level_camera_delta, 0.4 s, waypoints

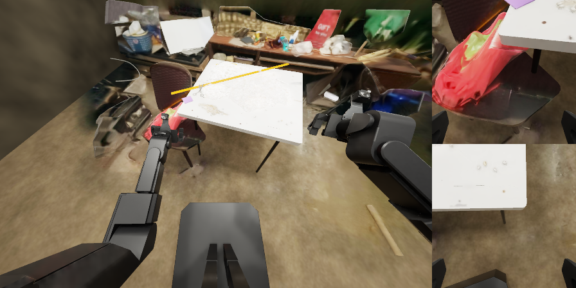R 387 347 257, 19 82 54, 94 -1 -33, 99. L -239 511 388, -8 54 84, 99 16 -1, 99. Base. Camera 594, 0 86 50, 100 0 0

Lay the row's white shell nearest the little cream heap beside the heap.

R501501500500501500500 L500500500 B519495509
